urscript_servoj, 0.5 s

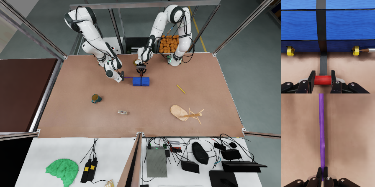R joints 52 11 -15 -144 26 132 -74, 262 -273 38, -42 3 -91, 91 -2 -42, 7. L joints -112 31 38 -133 39 161 -114, 217 25 22, 51 -3 -86, -5 -100 0, 31. Camera 859 38 1039, -33 -2 -94, 0 100 -2
servoj([0.9016, 0.1928, -0.2674, -2.5202, 0.4539, 2.3114, -1.2871]) # right
rq_move(234) # right
servoj([-1.9543, 0.5388, 0.6555, -2.3225, 0.6754, 2.8085, -1.9846]) # left
rq_move(165) # left

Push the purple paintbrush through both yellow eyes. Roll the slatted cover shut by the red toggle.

servoj([0.9030, 0.2154, -0.2537, -2.5036, 0.4777, 2.3145, -1.2857]) # right
rq_move(255) # right
rq_move(255) # left
